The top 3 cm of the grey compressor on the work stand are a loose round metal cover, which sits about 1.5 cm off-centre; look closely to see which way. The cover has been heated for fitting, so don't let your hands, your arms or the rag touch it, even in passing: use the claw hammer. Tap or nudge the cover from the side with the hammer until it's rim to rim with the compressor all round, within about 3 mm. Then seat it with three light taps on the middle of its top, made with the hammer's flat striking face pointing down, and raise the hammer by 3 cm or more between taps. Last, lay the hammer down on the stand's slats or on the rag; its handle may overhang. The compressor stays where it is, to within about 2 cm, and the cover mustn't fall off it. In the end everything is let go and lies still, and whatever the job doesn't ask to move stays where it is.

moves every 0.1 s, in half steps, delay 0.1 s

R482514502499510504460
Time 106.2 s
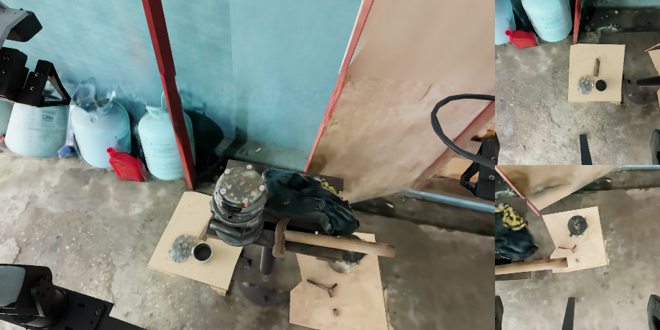C555 R585583297511589544596501474098 L416582344512589544597499474098

R464528507496520508460
R450538508497530510460
R447534506500538511480
R455530504502546510489
R459530504502550510500
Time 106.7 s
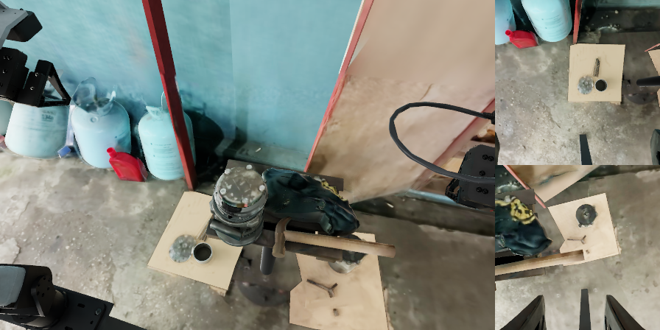C555 R575591298509592539594505465041 L416582344512589544597499474098

R460532508502552510500
R462534507502552510500
R462536507502554510500
R464540507500554511500
R463542509498554511500
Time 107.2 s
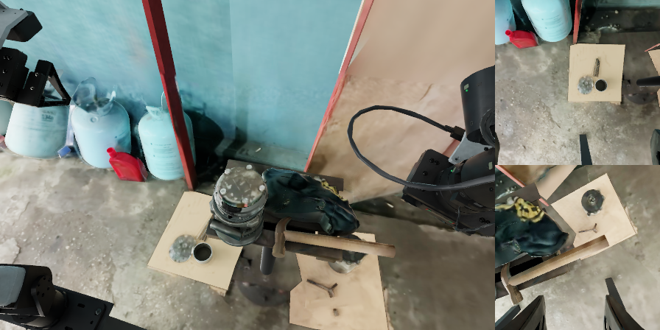C555 R564599300511594534582511443041 L416582344512589544597499474098

R464548511498556511500
R464552511496558512500
R463554509496558512500
R465554510496560512500
R465558510496560512500
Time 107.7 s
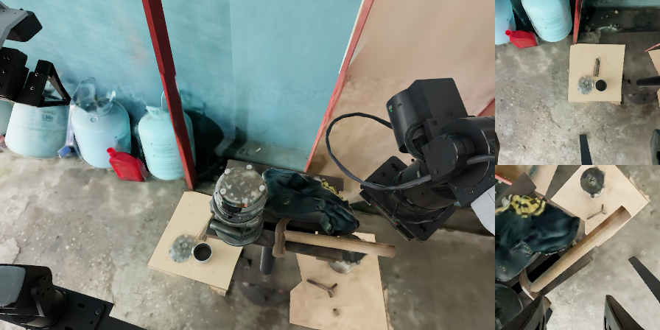C555 R555609302511596526561514422041 L416582344512589544597499474098

R467560510494562513500
R467562510495562515500
R469562509495562515500
R469562507493562517500
R469562507493562517500
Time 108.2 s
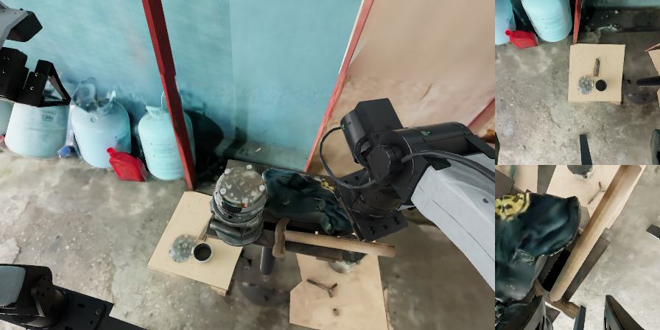C555 R548620304510598519534515407041 L416582344512589544597499474098

R470562506492560518500
R472568504492558518500
R474568503493554517500
R481552500494540513500
R485544501496528508500
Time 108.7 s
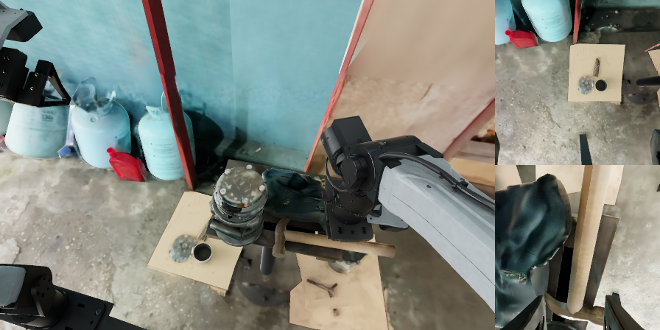C555 R542634306505599513496513401041 L416582344512589544597499474098

R488538502498518505500
R493542498495512504500
R494540496494508502500
R494534496494506500500
R496528495496506499500
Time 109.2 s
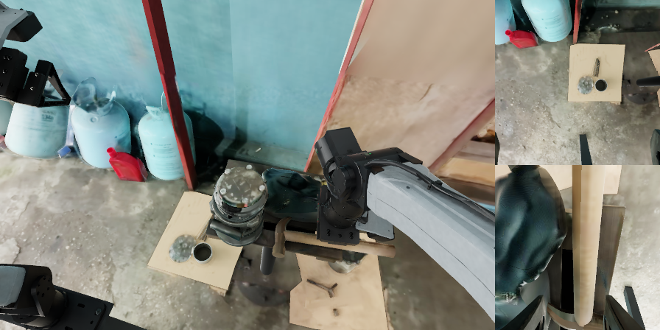C555 R541640308502599513486513402041 L416582344512589544597499474098

R498526494496504499500
R498526490494504500500
R498526490493504498500
R498524490493504498500
R500518489493502498500
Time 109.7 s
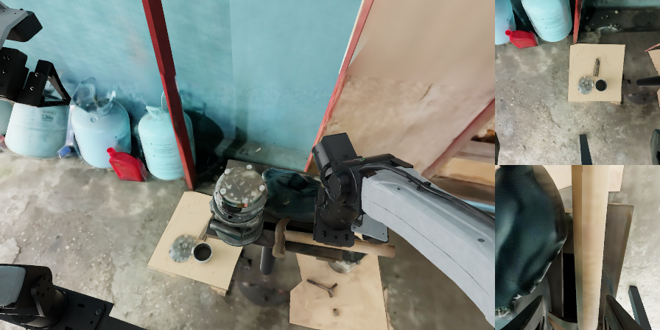C555 R540645309501599514483514402041 L416582344512589544597499474098

R500512487493500498500
R502508487493500498500
R501508485490500497500
R502508482490500497500
R502508482490500497500
R502508482490500497500
R502506482490500497500
R502506482490500497500
R500506483490500497500
R503506484490500497500
R503506484490500497500
R503506484490500497500
R503506484490500497500
R503506484492500496500
R501504485493500498500
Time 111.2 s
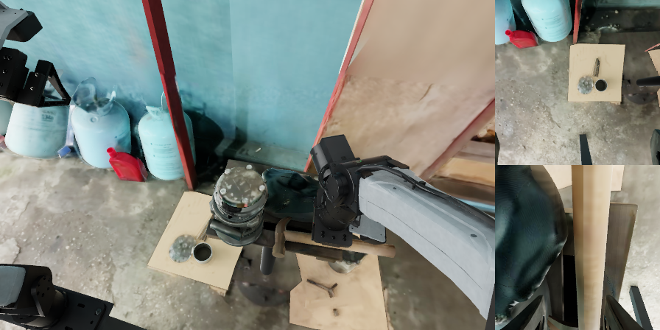C555 R540646309501599514483514402041 L416582344512589544597499474098

R502502489
R502502489
R502502489
R502502489
R502502489
R502502489
R501502491
R501502491
R500500494
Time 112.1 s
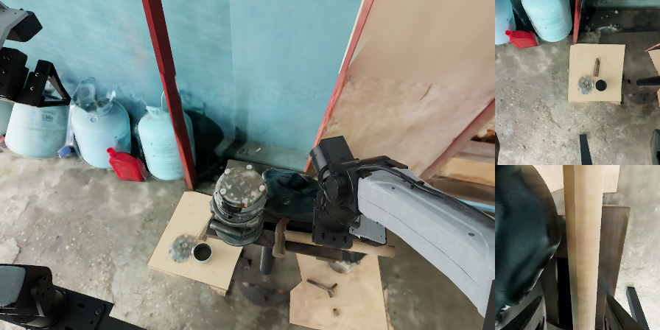C555 R540647308502599512483512402041 L416582344512589544597499474098

R501500496
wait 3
R498514501
R496530501501500497500
R498542505
R502546510
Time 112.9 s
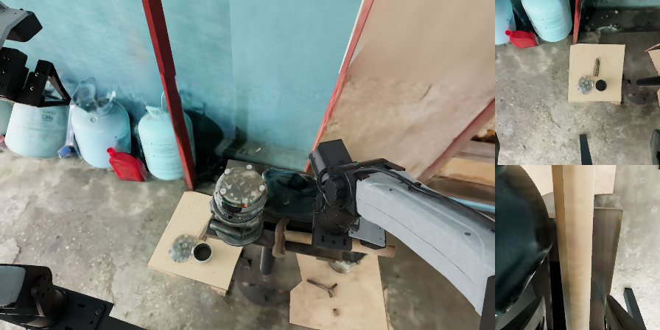C555 R540648307502599510483510402041 L416582344512589544597499474098

R502540516
R502536518506500500500
R504532518506500500500
R505530515
R505520513506500498460
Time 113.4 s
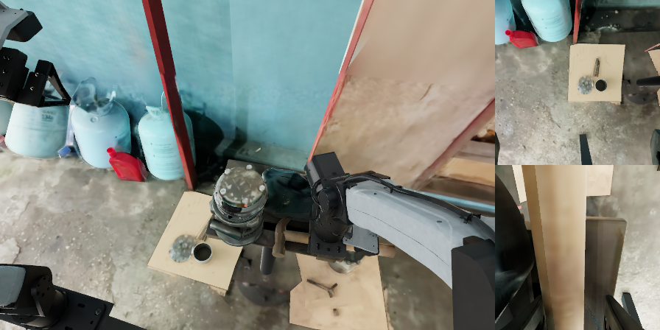C555 R539657306502600508483508402040 L416582344512589544597499474098

R503512514506500498460
R503510508502500499479
R505510509502500499478
R505510509502500499478
R503510508
R499466509508500499490
R495422510515500499490
R498400505514500497490
R497378503515498499490
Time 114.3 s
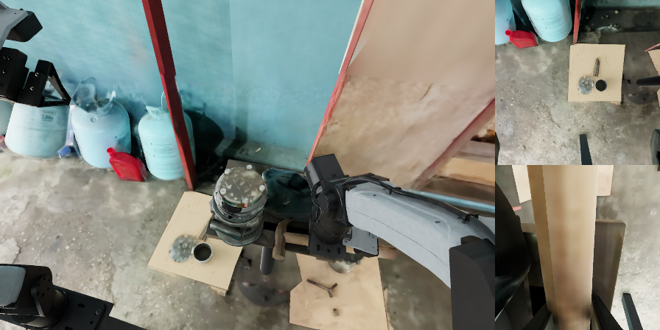C555 R539656305503600508483508402023 L416582344512589544597499474098

R498376530513494500490
R502386548506492500490
R508406569506490498490
R513426583506488498490
R519450570504488499490
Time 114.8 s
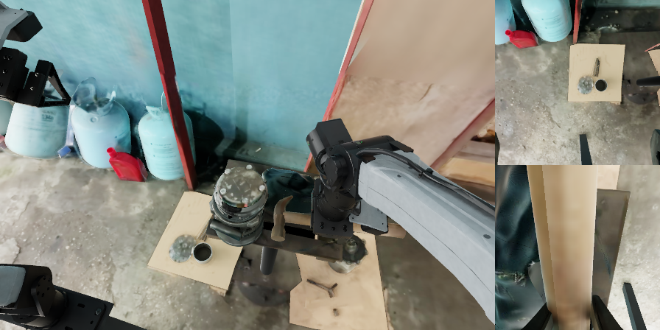C555 R538637311502599511486511402023 L416582344512589544597499474098

R519462572504488499490
R517462581504488501490
R511462579507490502490
R509466590511490500490
R507468591511490500490
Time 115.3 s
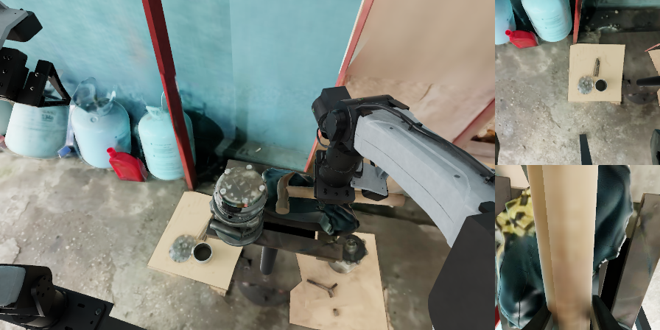C555 R540635325502600509490509401023 L416582344512589544597499474098

R508470574509490501490
R499472579511490500490
R490472578511490500490
R476472587511490500490
R469474590513492500490
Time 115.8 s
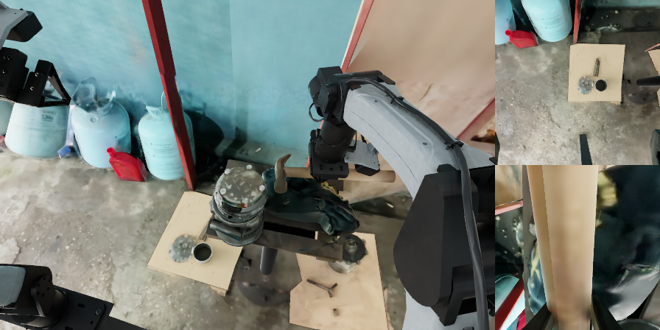C555 R539635338502600508494508401023 L416582344512589544597499474098

R457472575512494498490
R452470560511494496490
R461468540511498496490
R477430523518512498490
R493392511527526499490
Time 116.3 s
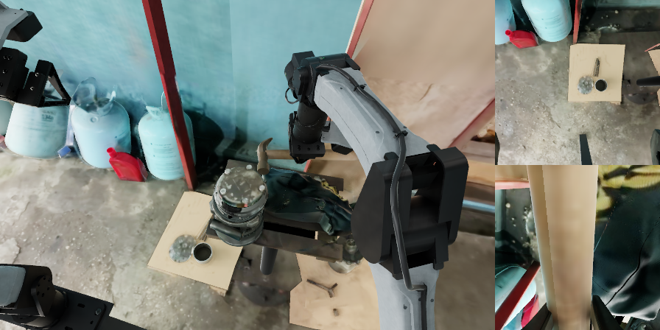C555 R531636350501599511498511401023 L416582344512589544597499474098

R502396512527524499490
R509404518527518499490
R507410519527510499490
R506414521527506499490
R506416521527502499490
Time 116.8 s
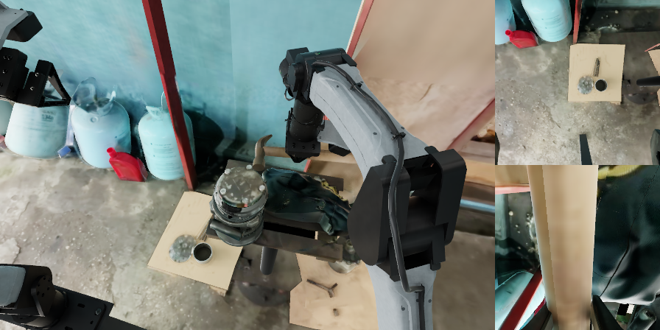C555 R529633349503599510489511401023 L416582344512589544597499474098

R506416521527502499490
R506416521525502499490
R506416521525502499490
R500420513530502500490
R495430504532500501490
R494432494530500502490
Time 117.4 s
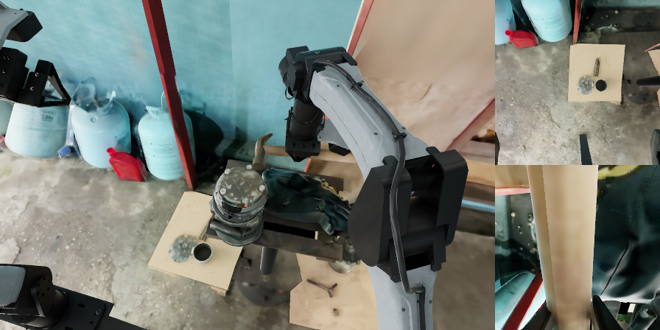C555 R529633348503599511488511401023 L416582344512589544597499474098

R491424499530500502490
R489420510533502503490
R491424510530502502490
R491428503528502501490
R491430499526502501490
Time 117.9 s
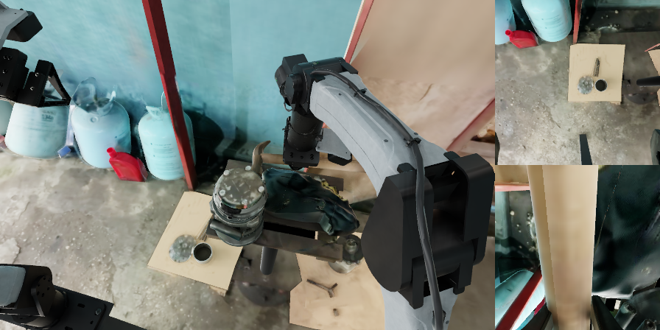C555 R527632343504599513488514402023 L416582344512589544597499474098

R490432495524500502490
R488432491524500502490
R491434493522498503490
R490438489518496502490
R500452517510492503490
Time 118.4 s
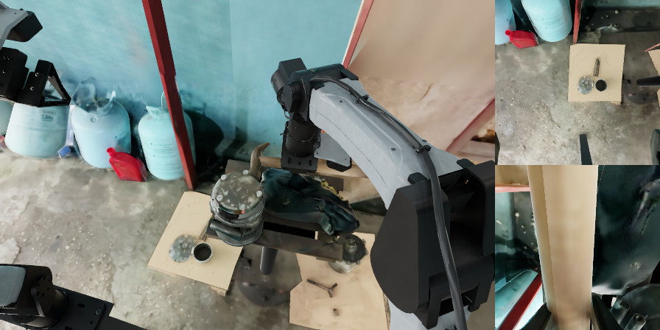C555 R526631340505598517485518403023 L416582344512589544597499474098

R507466542504490505490
R507466542504490505490
R511474549506492504490
R521474548505496502490
R517428553517496507490
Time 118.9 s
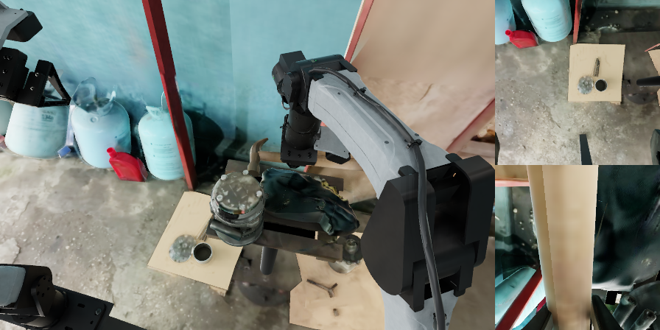C555 R526630343503599514488514402023 L416582344512589544597499474098

R513384559531498508490
R509390542530496506490
R505414526523496504490
R505452513513496502490
R506462511511498502490
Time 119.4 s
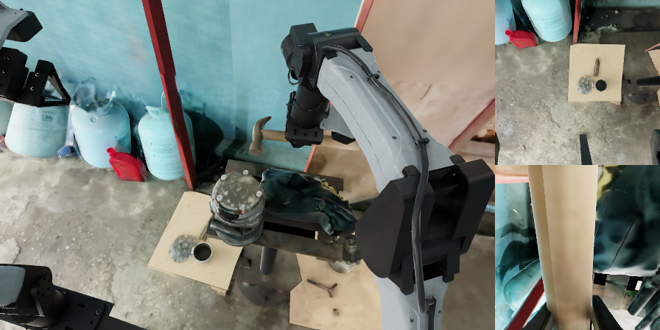C555 R527621350500598521487521403023 L416582344512589544597499474098

R504460518515498501490
R504458522518498502490
R504458524518498502490
R504458524518498502490
R504458524518498502490
R504458524518498502490
R504458524518498502490
R504458524518498502490
R504460522518498502490
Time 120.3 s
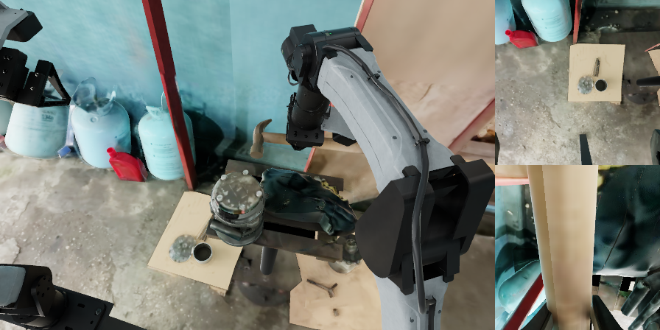C555 R528621349500598519488519403023 L416582344512589544597499474098

R504468518513498502490
R502474512511498502490
R502474510511500500490
R501476508509500501490
R501476508509500501490
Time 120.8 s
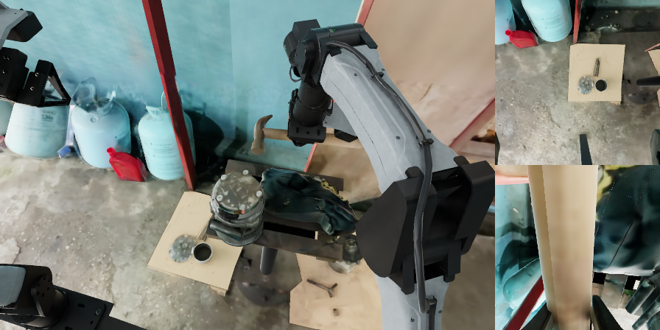C555 R528619350500598521488521403023 L416582344512589544597499474098

R495454517524494506490
R490434520538486510490
R485418523549480512490
R481400524559476515490
R474394528566472517490
